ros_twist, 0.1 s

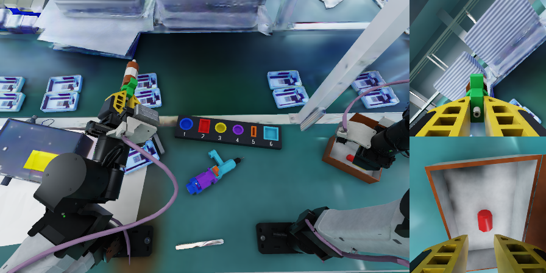R 196 -427 56, 3 -8 -100, 82 -57 7, 25. L 261 150 250, 99 -13 9, -3 -71 -71, 12. Camera 22 2 590, 41 -1 -91, -2 -100 0

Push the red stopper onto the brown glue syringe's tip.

right_twist: {linear: {x: 0.000, y: 0.000, z: 0.000}, angular: {x: 0.00, y: 0.00, z: 0.00}}
right_gripper: {position: 0.026}
left_twist: {linear: {x: 0.000, y: 0.000, z: 0.000}, angular: {x: 0.00, y: 0.00, z: 0.00}}
left_gripper: {position: 0.000}
